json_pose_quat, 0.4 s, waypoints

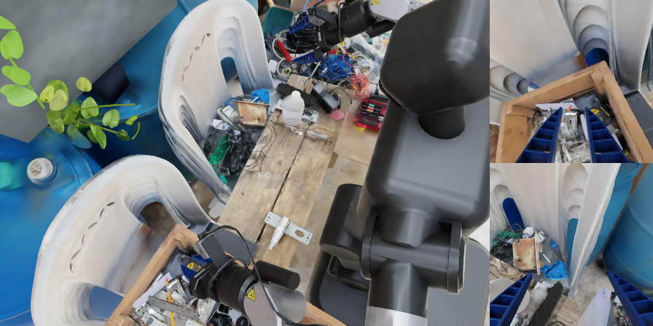R 349 -414 202, 76 31 -57, 39 -92 2, 102. L 377 321 256, 76 -12 -63, -40 -86 -32, 30. Camera 196 433 1295, 14 -36 -92, -94 -35 0
{"right": {"position": [0.349, -0.414, 0.202], "rotation": [0.082, -0.867, -0.181, -0.456], "gripper": 0.102}, "left": {"position": [0.377, 0.321, 0.256], "rotation": [0.059, -0.865, 0.260, -0.424], "gripper": 0.030}}

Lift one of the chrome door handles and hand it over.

{"left": {"position": [0.358, 0.355, 0.225], "rotation": [0.163, -0.941, 0.149, -0.258], "gripper": 0.029}}
